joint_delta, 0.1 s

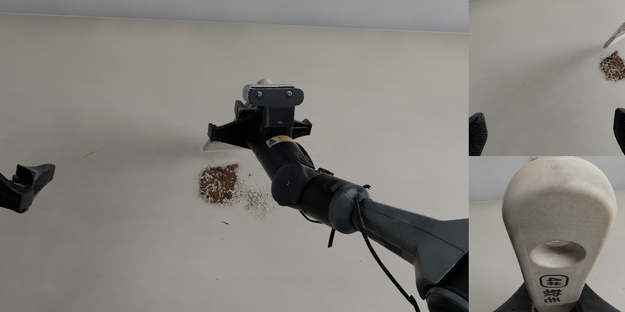R joints 44 105 -57 56 -22 -26, 404 -10 178, 82 35 -46, 25 -93 -26, 19. L joints 20 56 -54 -28 66 46, 236 285 304, 62 -24 -74, -37 -93 0, 99. Camera -9 -11 835, 44 2 -90, 5 -100 0

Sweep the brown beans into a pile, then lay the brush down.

R401497467316670707481 L500500500500500500501
